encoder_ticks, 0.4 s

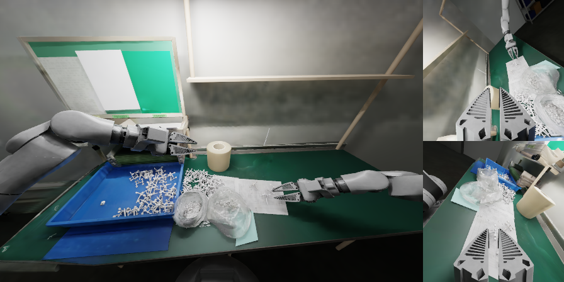R joints 54 -77 -160 -71 29 59 23, 427 -310 82, 27 73 -63, 91 2 42, 26. L joints 59 64 -23 -134 -19 7 -61, 465 103 365, 43 -76 -48, -70 5 -71, 25. Base. Camera 53 25 653, 85 0 -53, -1 -100 -1
2658,1171,225,1239,2374,2725,2313,26,2723,2773,1785,527,1828,2127,1356,25,0,0,2048

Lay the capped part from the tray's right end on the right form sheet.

2977,1045,72,1182,2400,2673,2521,27,2723,2773,1785,527,1828,2127,1356,26,0,0,2048
